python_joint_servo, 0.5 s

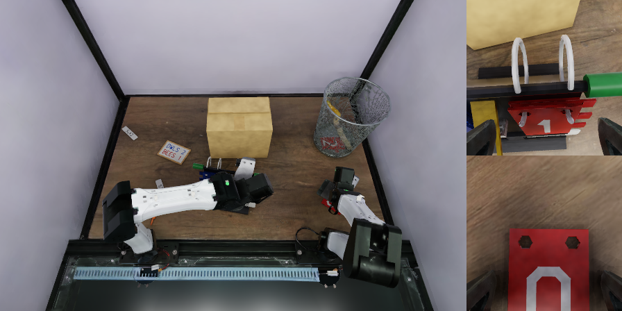R joints -13 65 17 -15 12 22, 214 -390 15, 39 -31 -87, -62 -79 0, 82. L joints -75 94 77 -50 -34 -53, 196 -20 178, 63 -14 -76, -22 -97 0, 76. Camera -172 3 959, 52 1 -86, 0 -100 -1
right.servo_j([-0.225, 1.127, 0.305, -0.264, 0.206, 0.378])
right.gripper.move(0.082)
left.servo_j([-1.303, 1.644, 1.343, -0.875, -0.586, -0.926])
left.gripper.move(0.076)

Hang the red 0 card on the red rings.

right.servo_j([-0.226, 1.133, 0.290, -0.240, 0.211, 0.376])
right.gripper.move(0.042)
left.gripper.move(0.077)
